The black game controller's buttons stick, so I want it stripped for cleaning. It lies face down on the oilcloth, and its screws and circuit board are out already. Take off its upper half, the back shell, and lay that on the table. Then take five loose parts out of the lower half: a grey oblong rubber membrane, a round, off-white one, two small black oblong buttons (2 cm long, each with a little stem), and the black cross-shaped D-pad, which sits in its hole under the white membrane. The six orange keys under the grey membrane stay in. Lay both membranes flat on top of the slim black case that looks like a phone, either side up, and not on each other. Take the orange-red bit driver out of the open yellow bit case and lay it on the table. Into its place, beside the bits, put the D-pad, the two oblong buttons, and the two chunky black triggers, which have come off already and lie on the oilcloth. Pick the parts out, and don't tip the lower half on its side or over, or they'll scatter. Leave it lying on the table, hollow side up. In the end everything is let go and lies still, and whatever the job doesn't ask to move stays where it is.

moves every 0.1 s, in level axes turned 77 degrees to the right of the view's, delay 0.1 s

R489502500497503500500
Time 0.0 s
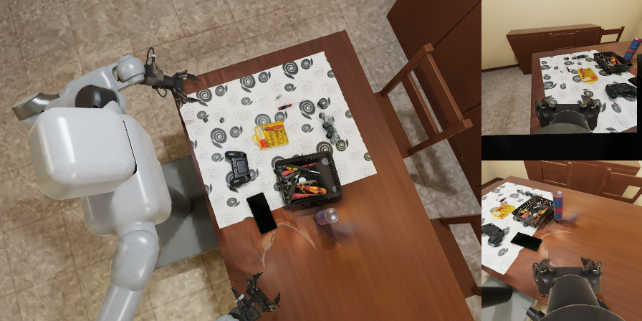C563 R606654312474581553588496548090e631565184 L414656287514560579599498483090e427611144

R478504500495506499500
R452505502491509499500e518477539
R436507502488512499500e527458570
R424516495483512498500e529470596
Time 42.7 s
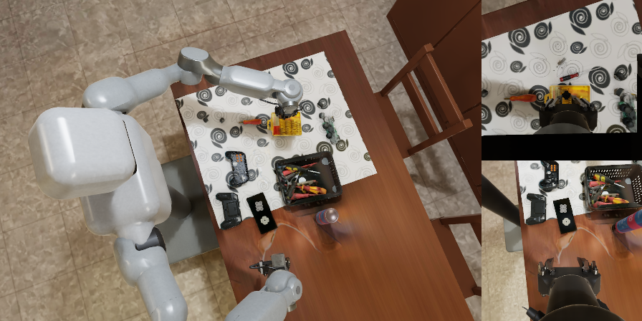C563 R589668317479598501504500600070e626525258 L448689368489599506518496598026e413608283

L499503503502502514490
L495507502501500507504e504489508
L497511500e500489506
L495506502500500501490
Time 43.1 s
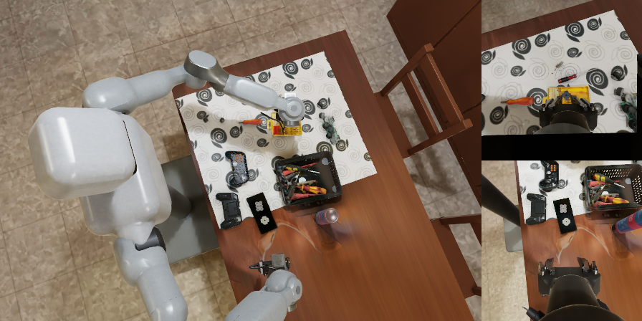C563 R589668317479598501504500600070e626525258 L448692369473596509521497598026e418606287

L497503500
L499500501500500500504
hold
L500500501500500500490
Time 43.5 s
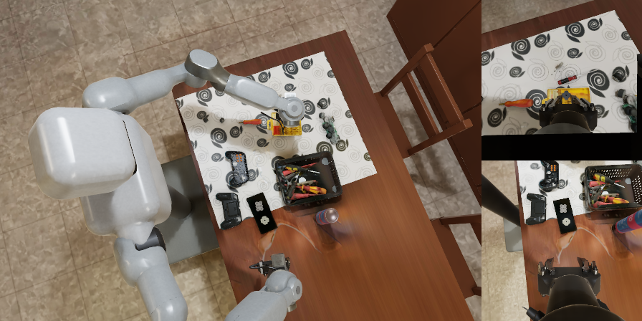C563 R589668317479598501504500600070e626525258 L447693369472596509521497598026e417605287

hold
L500500500501500500504
hold
L500500499500500500490
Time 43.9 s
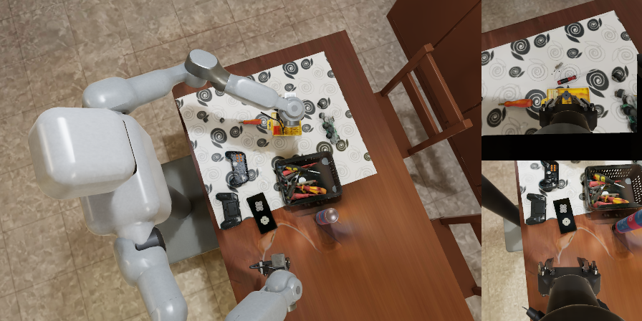C563 R589668317479598501504500600070e626525258 L447693369473596509521496598026e417605287

hold
L500500500500500501504
hold
L500500500500500500490
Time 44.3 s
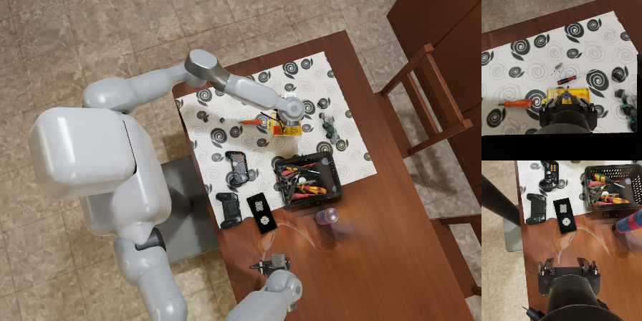C563 R589668317479598501504500600070e626525258 L447693369472596509521496598026e417605287

hold
L499500500500500500504
hold
L500500500500500500490
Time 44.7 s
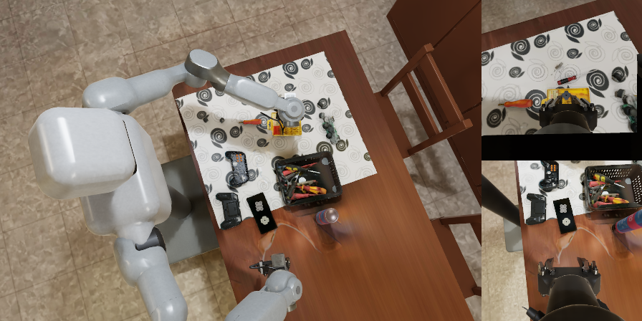C563 R589668317479598501504500600070e626525258 L447693369472596509521496598026e417605287

L500500500500500500514
L501500500500500500506
hold
hold
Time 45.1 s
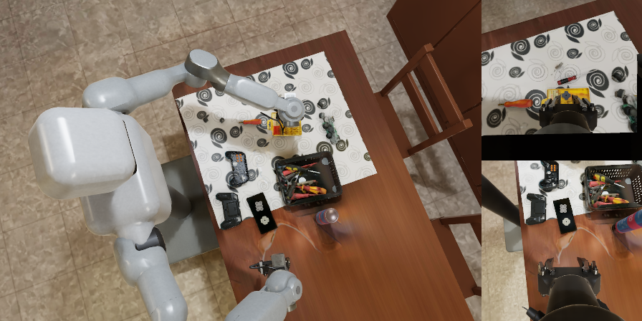C563 R589668317479598501504500600070e626525258 L447693369472596509521496598033e417604287

hold
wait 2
L500489500
L500479500
L498472494500502500500
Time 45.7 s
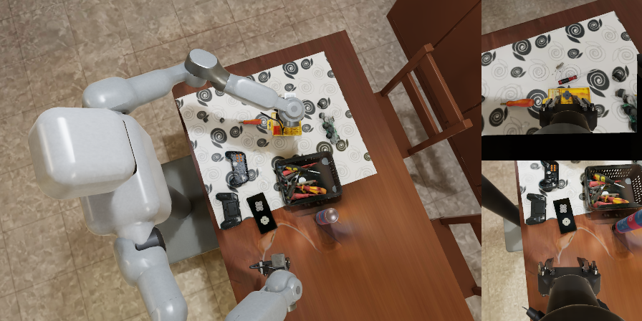C563 R589668317479598501504500600070e626525258 L447691368472596509521497598032e416603287

L497472486500504499500e474479497
L495485466500508498500e459483484
L491495450500513499500
L492504436498515499500
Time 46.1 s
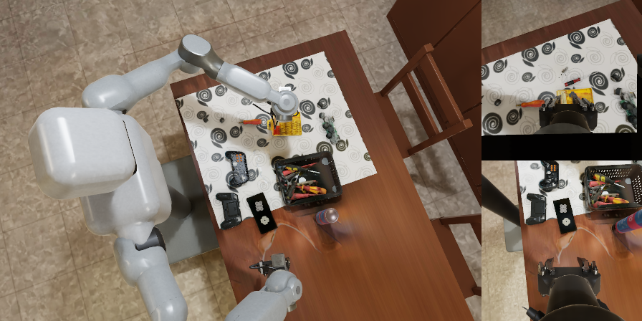C563 R589668317479598501504500600070e626525258 L445682360474596511527497596032e405598283

L495505434497516498500
L494504434498517498500
L493504433498516498500
L494504432498516497500e464486459
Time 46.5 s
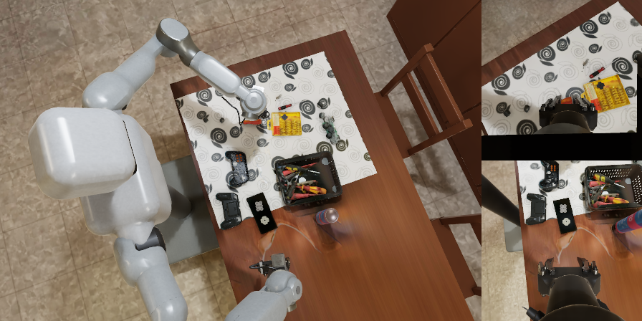C563 R589668317479598501504500600070e626525258 L440684334478597512546499589032e386596268

L494504434498516497500e467484458
L492503439498514498500
L495502446498512498500
L497502460498509499500
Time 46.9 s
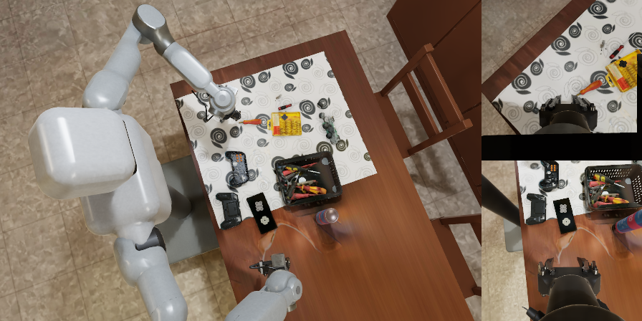C563 R589668317479598501504500600070e626525258 L436685310484598514563499578032e374591252

L499502473499506499500
L501501487500503499500
L500501494
hold
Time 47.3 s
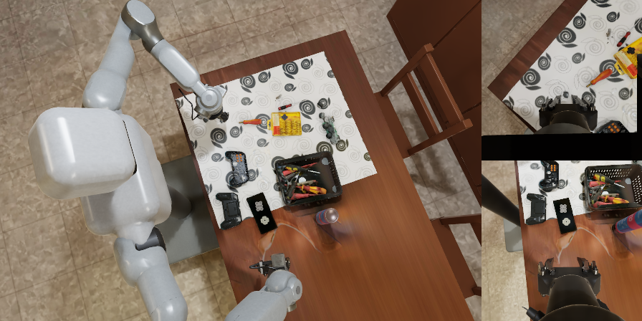C563 R589668317479598501504500600070e626525258 L435685301485598514568500573032e370589245

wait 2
L500506499500499500500
L499512499500497500500
L499517498
L499519499
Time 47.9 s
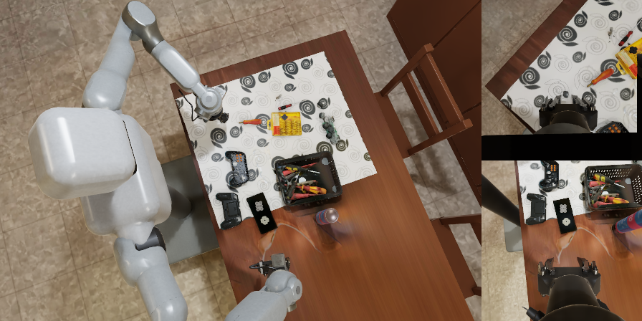C563 R589668317479598501504500600070e626525258 L435689301485598514566499575032e371590245

L499517499
L499514499e502499507
L499508500500500500481e501497506
L499502501500500501481
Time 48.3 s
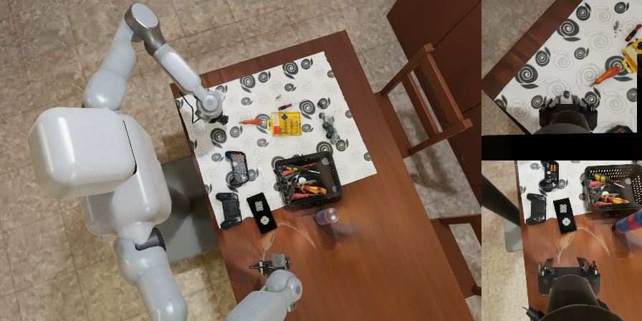C563 R589668317479598501504500600070e626525258 L435694300486598514566499575029e372592246

L499500501500500500487
hold
hold
hold
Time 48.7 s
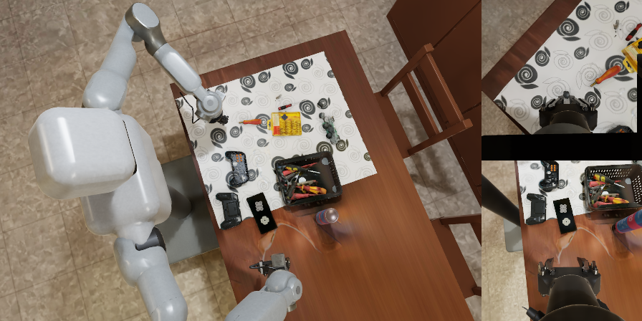C563 R589668317479598501504500600070e626525258 L435694300486598514567500575018e372591246

L499500501500499500506
hold
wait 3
L500488500
L500476500
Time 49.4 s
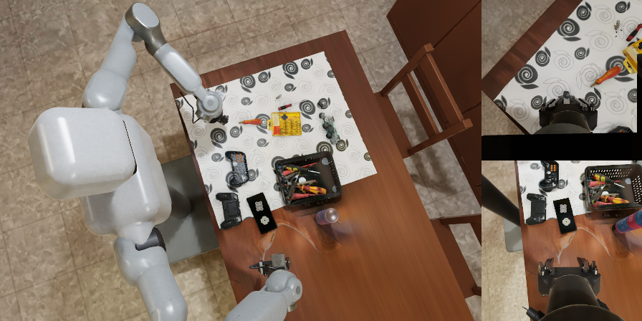C563 R589668317479598501504500600070e626525258 L435693300485598513566500575018e371590247

L502465507500502500500
L504462513500504500500
L507475535501512500500
L510490552501520500500
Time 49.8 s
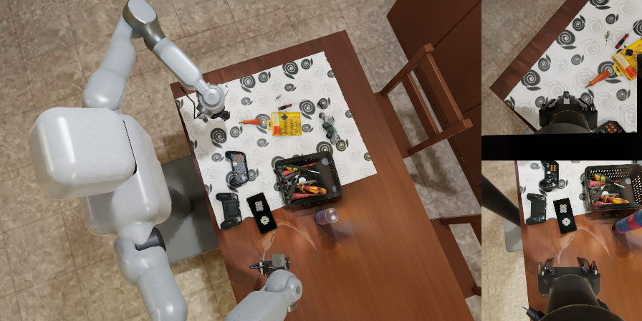C563 R589668317479598501504500600070e626525258 L436681306486598514572501569018e372587250

L510499564501522500500
L508500569501522500500
L508500571501522500500
L507500571501522501500
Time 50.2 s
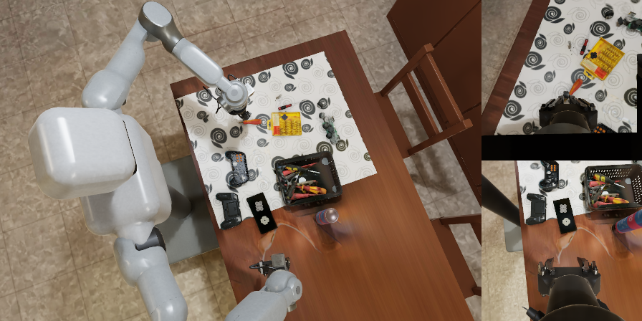C563 R589668317479598501504500600070e626525258 L441681332493598518591499540018e380587263

L507501570500522501500
L506502569500522501500
L505502569500521501500
L505502568500521501500
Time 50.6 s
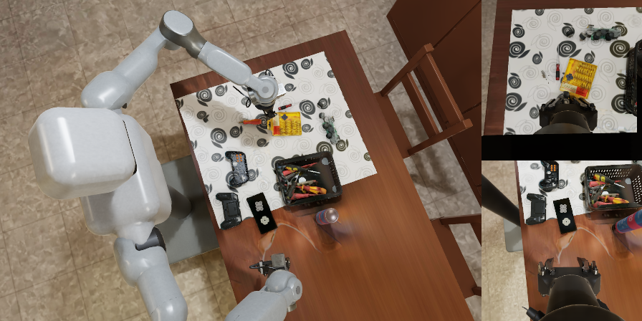C563 R589668317479598501504500600070e626525258 L447682356500598519599498511018e392583278

L494499564501520504500e596397563
L485498564502520505500e615422552
L479502556503515506500e597460536
L478503549504511506500e574491522
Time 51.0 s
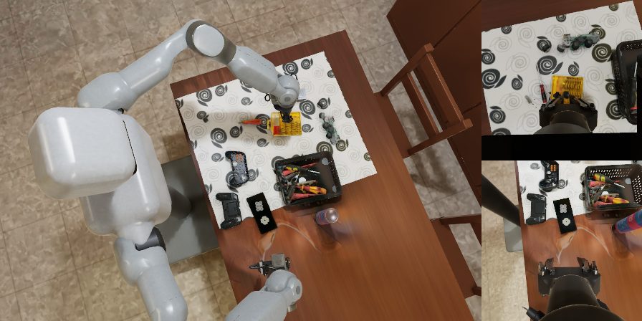C563 R589668317479598501504500600070e626525258 L453686372507598517599495488018e417560296

L481509530503504505500
L489522507
L497523497
L501517498e494517499
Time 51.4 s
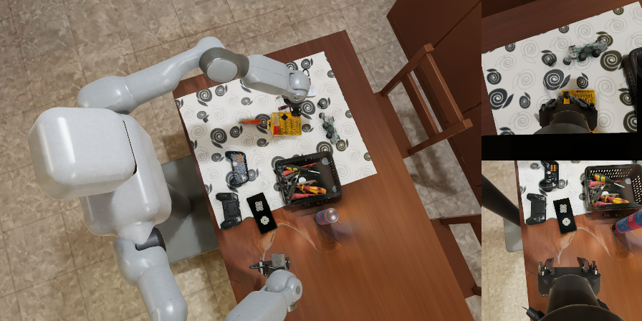C563 R589668317479598501504500600070e626525258 L448690382504598519598499482018e433561302

L500508500e493510499
L501503499
hold
hold
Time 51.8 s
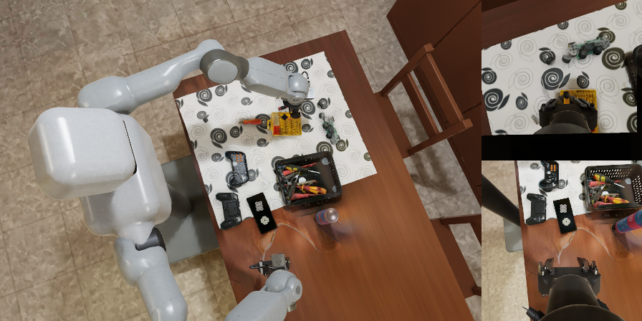C563 R589668317479598501504500600070e626525258 L448693382504598519598500482018e433565302

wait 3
L499501499500500500514
L499501499500500500508
hold
hold
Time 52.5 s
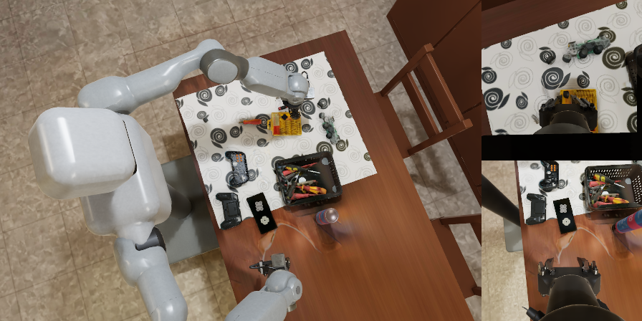C563 R589668317479598501504500600070e626525258 L448694382504598519598500482026e433564302

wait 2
L500489500
L500477500
L498469494500503501506
L495470484500506501506
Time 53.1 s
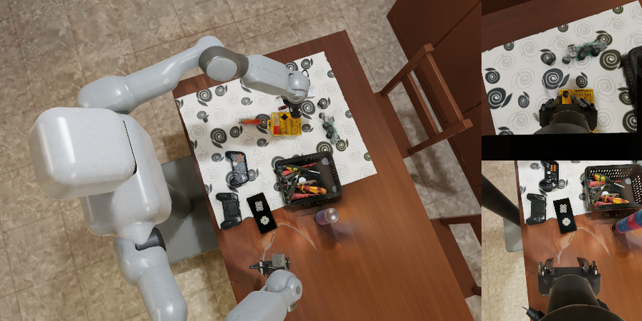C563 R589668317479598501504500600070e626525258 L448688382504598520598500481026e431559301

L494484460499511500500e471463487
L490497441499516501500e463466482
L493505428497519500500
L495505425497520499500
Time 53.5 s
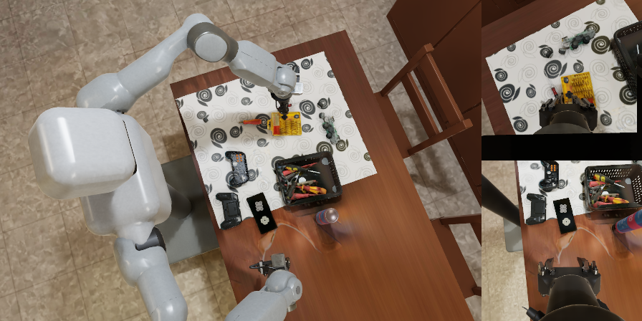C563 R589668317479598501504500600070e626525258 L444682363506598519592502460031e420544295

L490503427497519500500
L489504425497519501500
L491504426497520500500e473483478
L489504426497519500500e470486477
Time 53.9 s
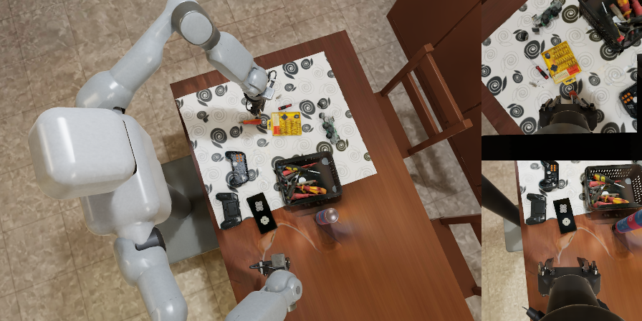C563 R589668317479598501504500600070e626525258 L440683340510598516579502439031e412535288

L490503427498518500500
L490502427498519500500
L489503427497519501500
L488503428498519501500e476495478
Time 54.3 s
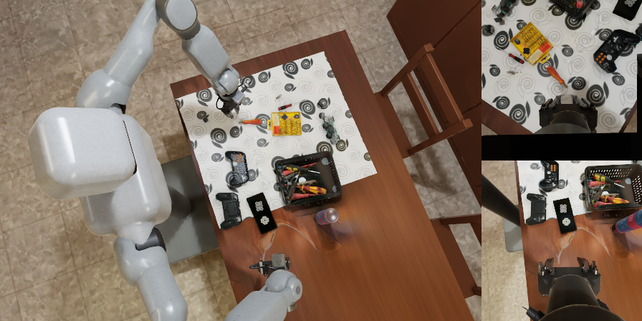C563 R589668317479598501504500600070e626525258 L436684313513599511559502419031e403530280

L490502434498517500500e475498478
L491502439498515500500
L494501457498511501500
L495501469498506500500e488501490
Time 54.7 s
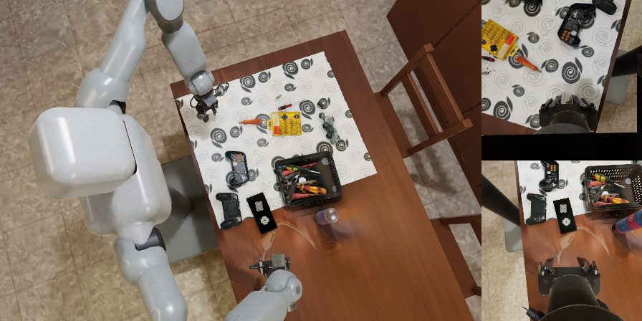C563 R589668317479598501504500600070e626525258 L432686287514599505536500407031e396528273

L497500487e488503491
L498500494
hold
hold
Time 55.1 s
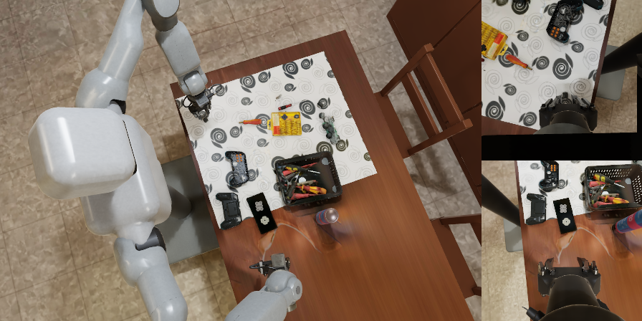C563 R589668317479598501504500600070e626525258 L431685284514599505534500406031e393528271

hold
L498506500
L496512500
L497517500
L499518501
L500516501e490520501
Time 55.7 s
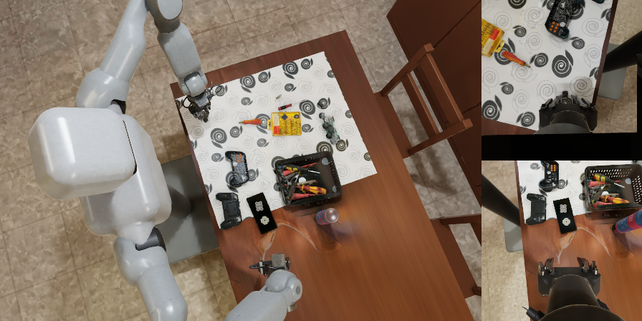C563 R589668317479598501504500600070e626525258 L430691283514599505534500406031e392533273

L500514502e489518499
L500508502500500500482
L500503502500501500482
L500500502501500500487
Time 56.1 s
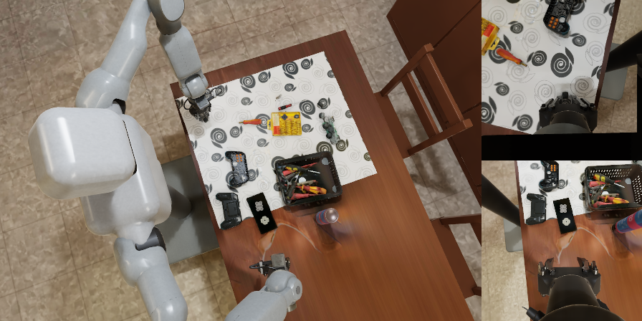C563 R589668317479598501504500600070e626525258 L430694284514599505534500406022e390537273

L500500501500500500495
L501500500500500500495
L501501500500500500495
L500500501500500500505
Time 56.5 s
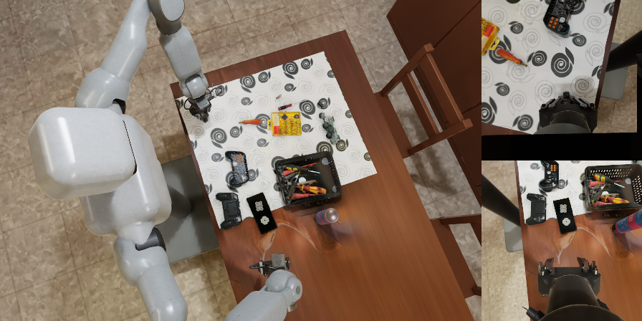C563 R589668317479598501504500600070e626525258 L430694284514599505534500406018e390536273

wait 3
L500489500
L500477500
L501467505500499500500
L502464509500497500500e492474473
